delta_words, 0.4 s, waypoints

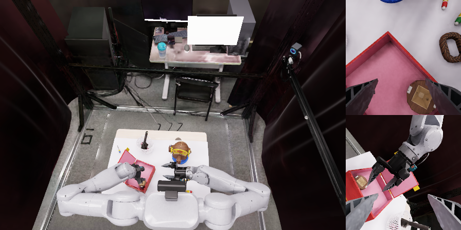R -68 1211 359, -96 23 17, -10 -82 57, 72. L -226 1371 379, 33 92 20, 45 3 -89, 69. Camera 1518, -1 84 54, 100 1 0

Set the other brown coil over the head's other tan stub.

R right 0 open 1 L left 9 down 3 near 44 tipnear 5 cw 13 tipleft 9 close 1
